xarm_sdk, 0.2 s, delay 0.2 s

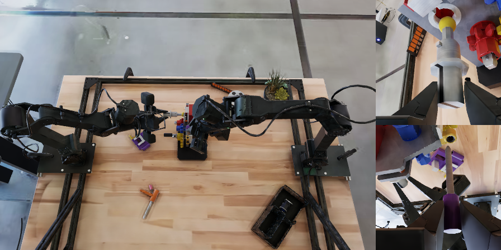R 44 14 233, 16 60 -79, -97 25 -1, 12. L 146 109 127, 42 -80 -44, -72 0 -69, 18. Camera -300 14 1030, 41 1 -91, 1 -100 0
right.set_servo_cartesian([44.0, 13.8, 232.6, -179.2, 38.1, -104.1])
right.set_gripper_position(123)
left.set_servo_cartesian([146.3, 109.4, 126.5, -122.3, -34.8, -132.4])
left.set_gripper_position(192)

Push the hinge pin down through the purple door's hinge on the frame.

right.set_gripper_position(0)
left.set_servo_cartesian([146.8, 89.8, 127.9, -122.0, -35.0, -131.9])
left.set_gripper_position(0)
